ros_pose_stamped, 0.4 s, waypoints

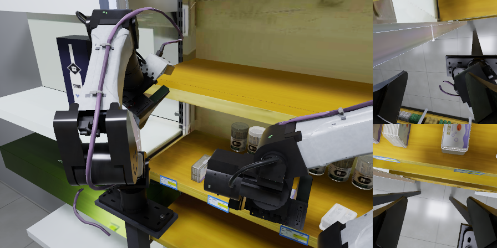R 85 -68 86, 77 16 -62, 17 -98 -5, 87. L 76 292 226, 51 22 -83, -12 -94 -32, 87. Camera -388 -174 499, 76 49 -43, 54 -84 0
right_pose: {position: {x: 0.0851, y: -0.0685, z: 0.0857}, orientation: {x: -0.897, y: -0.066, z: -0.433, w: 0.057}}
right_gripper: {position: 0.0870}
left_pose: {position: {x: 0.0763, y: 0.2918, z: 0.2265}, orientation: {x: -0.952, y: 0.100, z: -0.253, w: 0.142}}
left_gripper: {position: 0.0870}

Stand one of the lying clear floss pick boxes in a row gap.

right_pose: {position: {x: 0.1289, y: -0.0743, z: 0.0538}, orientation: {x: -0.881, y: -0.012, z: -0.472, w: 0.013}}
left_pose: {position: {x: 0.0962, y: 0.2623, z: 0.2469}, orientation: {x: -0.947, y: 0.056, z: -0.307, w: 0.077}}
